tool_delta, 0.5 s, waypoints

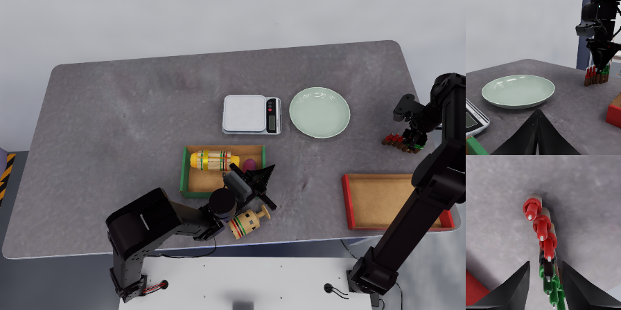R 496 811 403, 0 100 -1, 59 1 81, 27. L 68 747 289, 74 -1 67, 67 0 -74, 0. Camera 878, -5 91 41, 100 5 0

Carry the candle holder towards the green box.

R500501519499501500502 L500500500
